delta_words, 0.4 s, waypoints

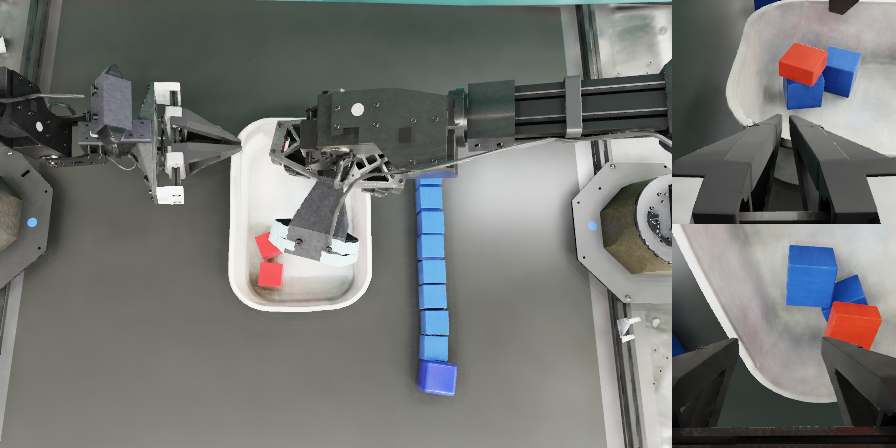R 29 580 195, 6 99 13, -97 3 24, 44. L -119 601 235, 97 24 9, 10 -1 -100, 0. Camera 677, 4 98 21, 100 -4 0

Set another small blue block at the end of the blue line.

R left 23 down 22 near 11 tipaway 4 cw 2 open 1 L down 6 near 3 cw 1 tipleft 1
